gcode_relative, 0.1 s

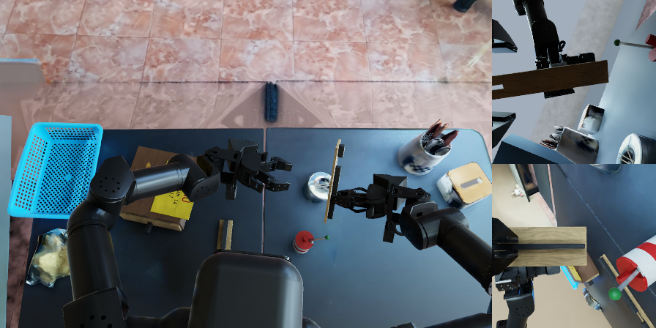R 414 -243 210, 16 93 -33, -83 30 46, 7. L 452 -96 248, -9 -99 -8, 94 -6 -35, 63. Camera 40 -1 1257, 40 2 -92, 8 -100 1

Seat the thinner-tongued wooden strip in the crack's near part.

T1 G91 G1 X2.7 Y15.4 Z-0.9 A3.0 B-2.4 C1.6 S0.0
T2 G91 G1 X0.0 Y0.0 Z0.0 A0.0 B0.0 C0.0 S63.4
